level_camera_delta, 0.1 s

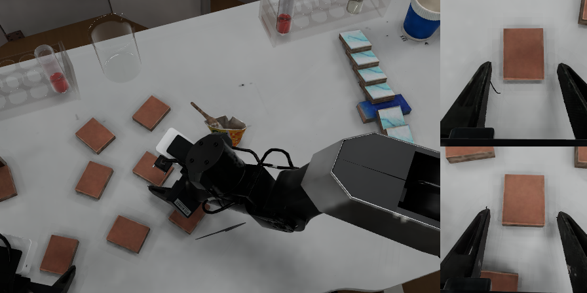R -85 712 301, -69 59 41, 51 0 86, 61. L -253 707 147, 14 69 71, 98 0 -20, 62. Camera 741, 0 90 44, 100 0 0

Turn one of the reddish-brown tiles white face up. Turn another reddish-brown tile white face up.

R495515503501501500498 L502517502499499500496
